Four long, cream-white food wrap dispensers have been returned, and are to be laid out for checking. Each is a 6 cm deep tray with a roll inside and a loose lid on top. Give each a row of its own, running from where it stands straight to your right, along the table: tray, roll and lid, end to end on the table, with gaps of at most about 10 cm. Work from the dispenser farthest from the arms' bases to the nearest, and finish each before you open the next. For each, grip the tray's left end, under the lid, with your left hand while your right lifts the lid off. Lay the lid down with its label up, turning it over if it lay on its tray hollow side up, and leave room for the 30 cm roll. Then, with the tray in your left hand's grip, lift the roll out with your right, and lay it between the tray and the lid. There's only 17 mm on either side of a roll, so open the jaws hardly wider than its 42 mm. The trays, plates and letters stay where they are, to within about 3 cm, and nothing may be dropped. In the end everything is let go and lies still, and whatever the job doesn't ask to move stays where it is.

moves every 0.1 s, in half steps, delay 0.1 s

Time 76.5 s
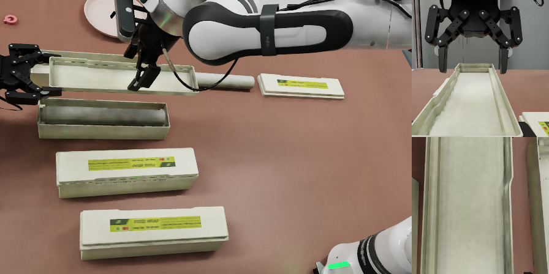C554 R514669400472596496480499598088e634569353 L482674393598500519519500402083e342625306

R520466502 Le502488503
R517472501 Le502486503
R512482497
R511486495 L501498497492500498490
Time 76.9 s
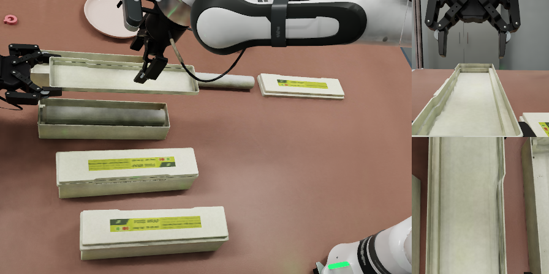C554 R516665401472596496480499598088e636567352 L482674393598500520520500402083e342625306

R511486495 L499498498481500495490
R511484495 L499498498472502494490
R512482497 L499496498467502492490
R512484497 L499498498471502495490
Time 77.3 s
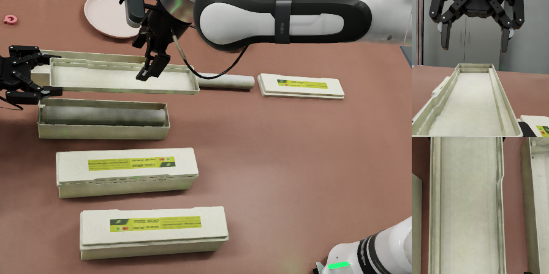C554 R517662401472596496480499598088e637566351 L482674393598499520520490403083e343623306

R510488496 L498500501440502488490
R507494496 L498500501408502481490
R507498496 L498500501378504474490
R506500494495500503500 L497504502361504473490
